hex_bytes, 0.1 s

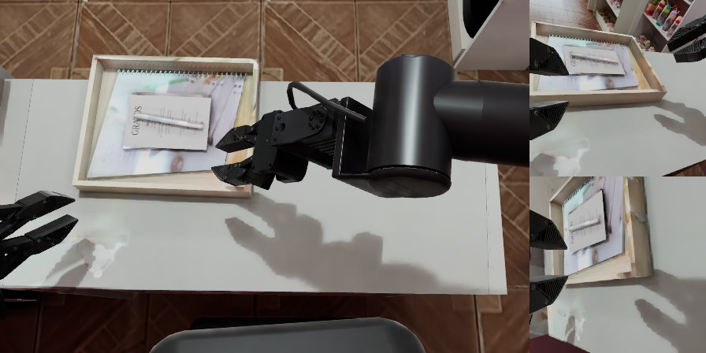R -82 715 219, -65 75 12, -18 0 -98, 30. L -325 733 145, 55 65 53, -5 66 -75, 30. Camera 860, -3 97 26, 100 3 0

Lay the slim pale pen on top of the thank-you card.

done
